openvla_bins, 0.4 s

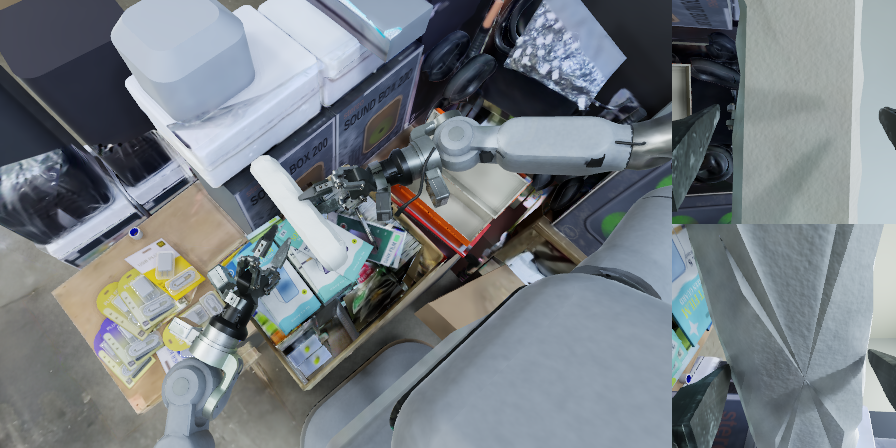R -53 -33 716, -93 37 2, -13 -29 -95, 81. L -96 18 708, 47 -86 19, -14 -28 -95, 88. Camera 1051, 0 -39 -92

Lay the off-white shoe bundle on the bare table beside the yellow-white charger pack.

128 128 128 128 128 128 117 142 102 134 128 128 128 255
